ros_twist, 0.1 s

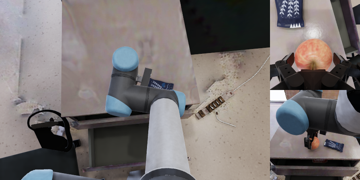R 428 -1 44, 0 -1 -100, -91 42 0, 85. Camera 154 18 889, 30 -5 -95, -16 -99 0

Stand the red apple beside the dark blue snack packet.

twist: {linear: {x: -0.002, y: 0.001, z: 0.058}, angular: {x: 0.00, y: 0.00, z: 0.00}}
gripper: {position: 0.085}
